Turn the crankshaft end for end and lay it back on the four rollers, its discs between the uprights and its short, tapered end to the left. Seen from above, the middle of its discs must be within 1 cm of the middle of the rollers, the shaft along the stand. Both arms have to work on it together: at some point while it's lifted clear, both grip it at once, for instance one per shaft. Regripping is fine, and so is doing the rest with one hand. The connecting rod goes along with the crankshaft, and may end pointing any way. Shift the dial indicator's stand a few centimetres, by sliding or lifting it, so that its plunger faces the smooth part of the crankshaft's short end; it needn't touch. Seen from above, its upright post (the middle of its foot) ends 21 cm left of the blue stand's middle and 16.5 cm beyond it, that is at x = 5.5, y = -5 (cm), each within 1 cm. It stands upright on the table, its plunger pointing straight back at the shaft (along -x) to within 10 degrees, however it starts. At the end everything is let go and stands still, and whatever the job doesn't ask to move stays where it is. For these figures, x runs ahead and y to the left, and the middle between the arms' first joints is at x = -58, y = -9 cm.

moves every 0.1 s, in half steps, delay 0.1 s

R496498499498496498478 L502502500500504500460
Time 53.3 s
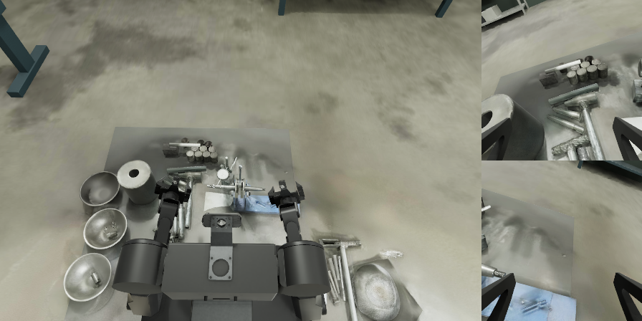C557 R553784404503538592595471509099e571775284 L433781407498537593595530490099e414775288

R494498499495492497478 L502500502498504500460
R488492499490478492488 L503504505496512499460
R479480502486468489500 L507504508497520497480
R476464507485462483500 L504506509494524501500
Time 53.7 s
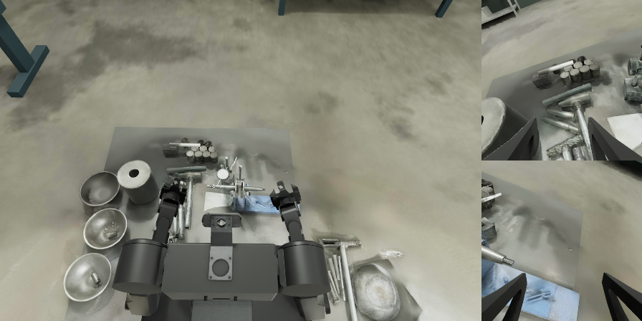C557 R551787403495547588593469522076e576773286 L436782406506538592594528482047e411774288

R468458507485456483500 L505506513494526501500
R466462507483454482500 L508502518496528499500
R470466506481456482500 L509506516494528499500
R468466507481456482500 L507508516494528501500
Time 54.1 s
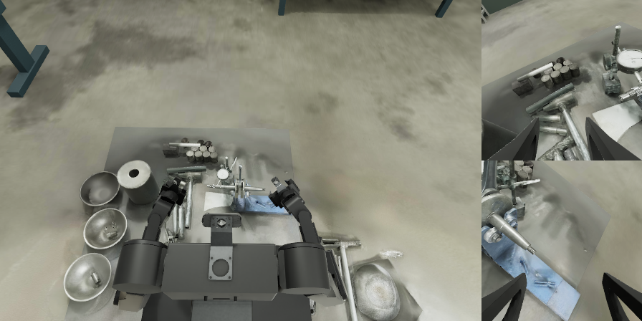C557 R545784402478561577579465550076e588768295 L439783407524541588590525464045e403771291

R468472507480454481500 L507508516494528499500
R474480507480456481500 L504508517494528499500
R478484507478458481500 L504508517494528501500
R476486505475458482500 L504508517494526501500
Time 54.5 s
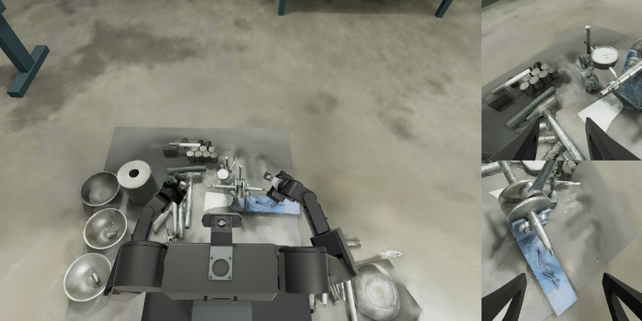C557 R537778401463577553549468581076e597758314 L444786407546545577578521441045e394766299

R474486509478458481500 L506508520494526499500
R477488509478458481500 L508510518494528499500
R476490507476456480500 L504510519492528500500
R477492509478456479500e501410607 L504510519492526500500
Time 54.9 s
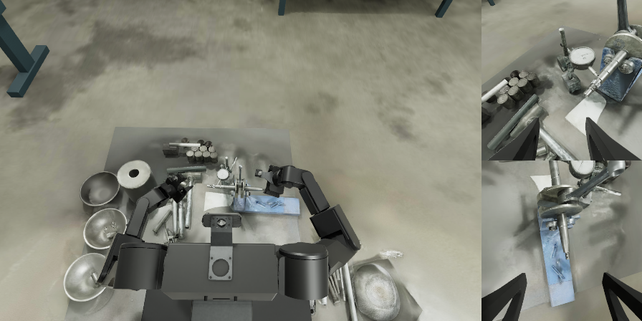C557 R531775400461588525516479597076e599747333 L448788408563547562563517424045e389761308

R473492511482456480500e493404607 L502510521494526501500
R480498508487454477500 L506510518494526499500
R477504511491456477500 L504510521492526500500
R459508510496452481500e448438581 L504512521492526500500
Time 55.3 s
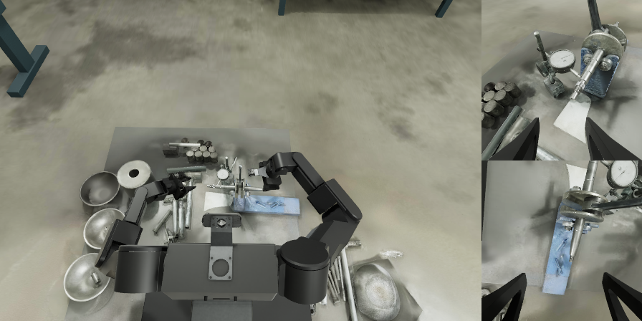C557 R527773401471596504481490598076e596731351 L452790409576547544544511411045e387756319

R451508510501448484500e440440577 L501512525494526501500
R468508516508450481500 L502514521494526501500
R466514515512452484500 L506512520494526501500
R455516511511452488500 L512510521494526501500
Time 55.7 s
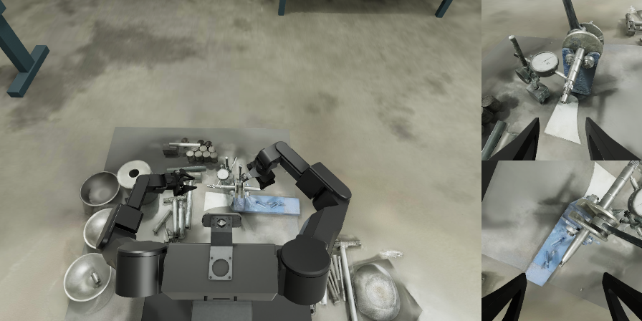C557 R521776402484599498445493584076e587722364 L453792410585548524524507403045e388749333

R449512509512452492500e451440549 L520510521492528500500
R462500514517448487500 L522508519492526498500
R459492510519444486500 L516506520494522501500
R440502493514442491500e441412545 L511508515495518503500
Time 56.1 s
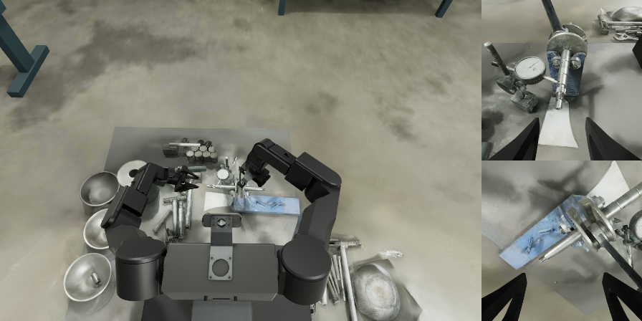C557 R517780407494600503422493562076e577713372 L456794411589546504504502400045e392741348

R441508491515438487500e431396546 L512508513498516502500
R469504501516444481500 L510504512498512502500e523462544
R467508499513452486500 L506502511499506504500e518470532
R469512491508458490500 L502498511
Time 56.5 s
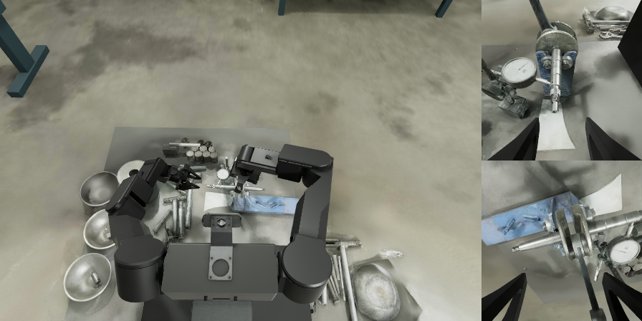C557 R508782408499599513404495529076e566698379 L458795411588546493493498400045e397735357

R471508492508466491500 L502496509
R480500498508478493500 L500494510
R483500494503484497500e476480505 L500494510
R485498493500490500500 L502492509
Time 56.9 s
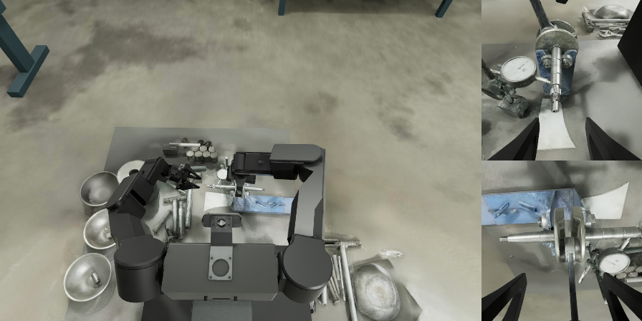C557 R505784409502598518401500511076e559693381 L458796412588547493493498400045e397733358

R489494494500494500500 L503494507
R489494494 L503496503
R489496494
R489496494
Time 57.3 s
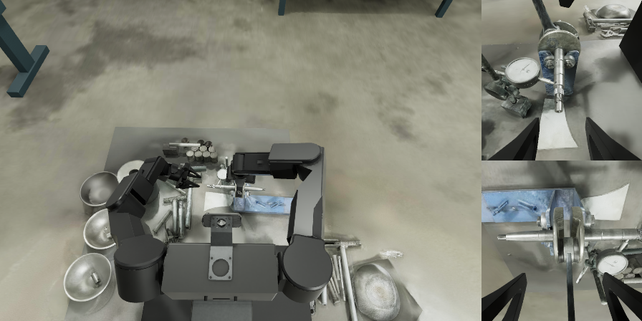C557 R505784409502598518400500509076e558692381 L458795413588547493493499400045e397733359

R491496494
R493498496
R497498497
hold
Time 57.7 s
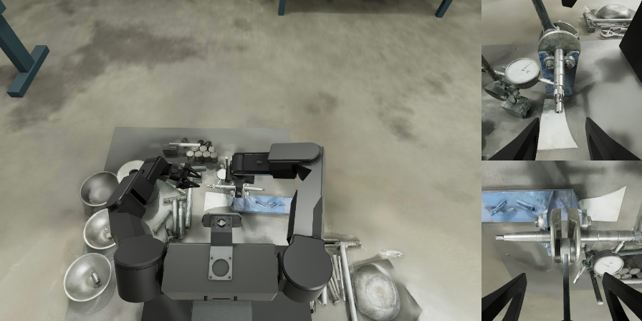C557 R504783408501598518400500507076e558692382 L458795413588547493493499400045e397733359

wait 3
R499524504
R498550508
R502564511
R507570504
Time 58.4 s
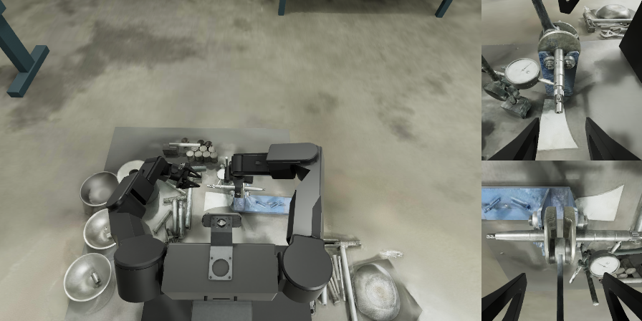C557 R502786409500598519400499505076e556693382 L458795413588547493493499400045e397733359

R509552504
R509540508
R507536508
R507540504
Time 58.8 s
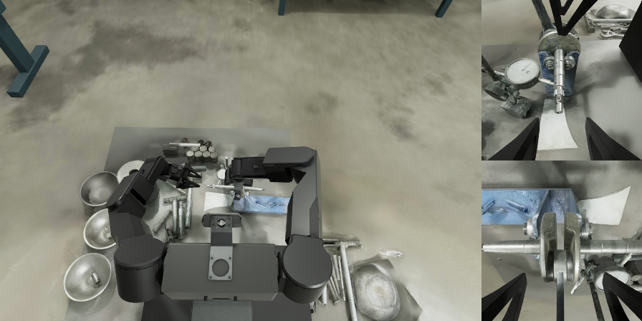C557 R502794410500598519400499506076e554698382 L458795413588547493493499400045e397733359

R506532499
R506528501
R505526503
R508530502
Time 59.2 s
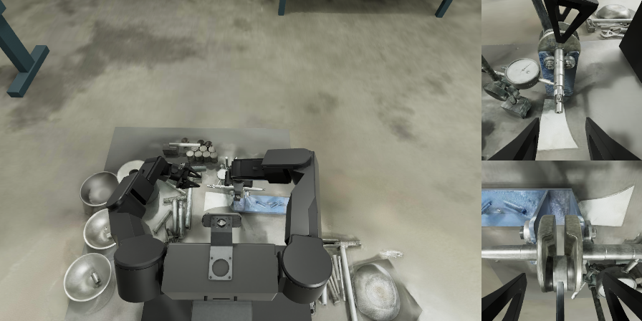C557 R502797411500598519400499506076e553700382 L458795413588547493493499400045e397733359

R508532500
R506532499
R506524499
R507518497
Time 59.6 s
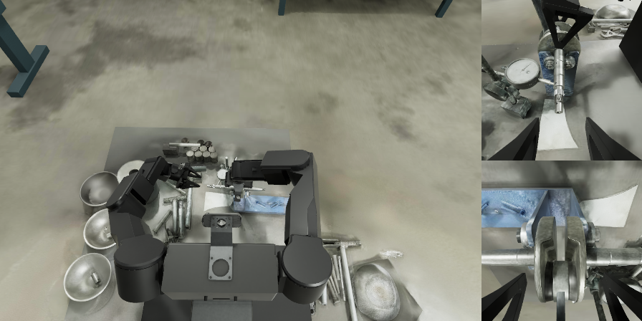C557 R502800411500598519400499506076e552702381 L458795413588547493493499400045e397733359

R506514499e505520497
R506514499e505520497
R503516495
R507514495
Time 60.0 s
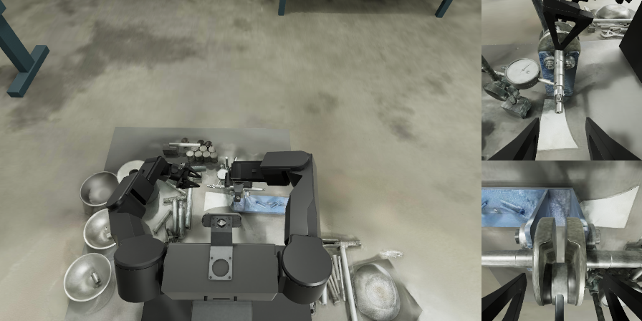C557 R502800412501598519400500505076e552703381 L458795413588547493493499400045e397733359

R506510499
R504506499
hold
hold
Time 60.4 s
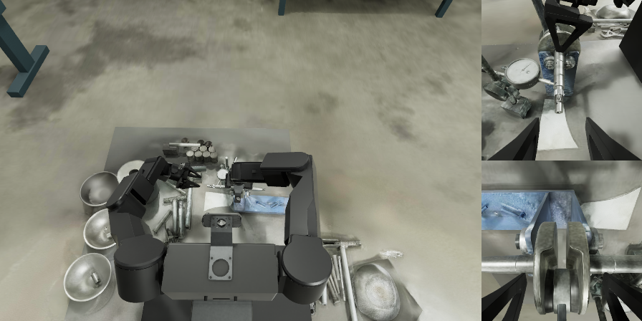C557 R503802411501598518400500506076e552704381 L458795413588547493493499400045e397733359

hold
hold
R504500501500500500460
R508500502500500500460
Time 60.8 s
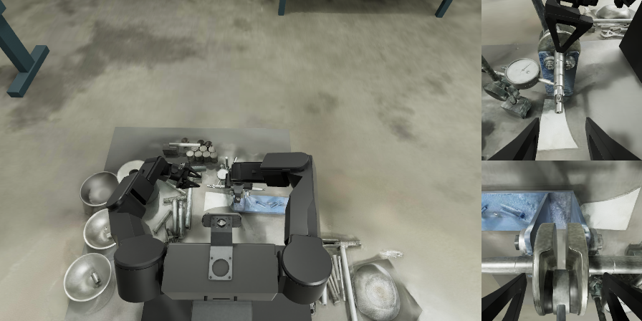C557 R502802411501598518400500506070e552704381 L458795413588547493493499400045e397733359

R508500502500500498460
R504500501502498500460
R502498502502498500460 L508504500
R502498500500498500460 L516508499
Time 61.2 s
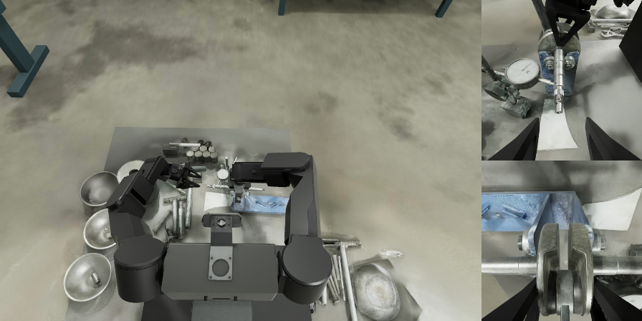C557 R503802411501598517400500507042e552704381 L458795413588547493493499400045e398733359

R502492502502498500460 L535516499
R501488504 L543520499
R503486505 L533518497
R503484503 L526518495
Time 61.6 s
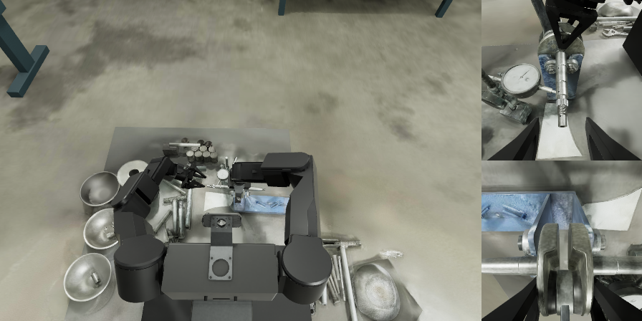C557 R503802411501598517400500507042e552704381 L465797414588548493492500400045e401734360

R503478505 L515520495
R503474505 L518522492
R503472507 L518520492
R502470509 L514518491
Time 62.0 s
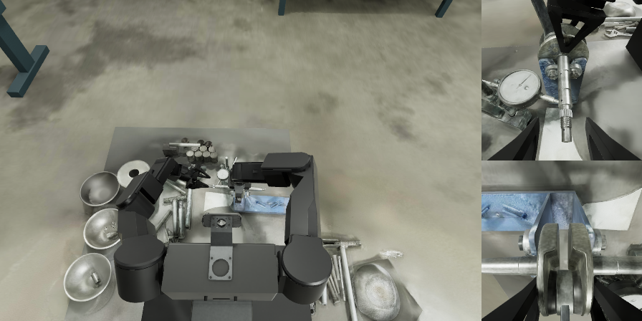C557 R504802411501598518400500507042e553704381 L469799414588548493492500400045e405735361

R498468508 L508516491
R496464509 L508516491
R496458511 L510518492e506504501
R496452511 L512518490
